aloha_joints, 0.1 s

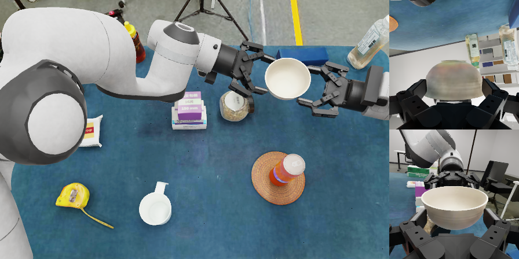R joints -13 28 -18 -122 80 86 155, 536 -284 180, 32 93 -16, 94 -30 15, 85. L joints 6 47 -33 -97 -68 120 -84, 562 -197 176, -22 -95 -23, 96 -25 14, 85. Camera 134 -4 831, 38 1 -93, 3 -100 0
[0.105, 0.821, -0.576, -1.690, -1.184, 2.102, -1.459, 1.00, -0.225, 0.493, -0.320, -2.130, 1.402, 1.495, 2.710, 1.00]

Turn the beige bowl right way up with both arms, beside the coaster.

[0.008, 0.666, -0.576, -1.828, -1.201, 2.320, -1.533, 0.99, -0.179, 0.405, -0.360, -2.186, 1.286, 1.595, 2.737, 1.00]
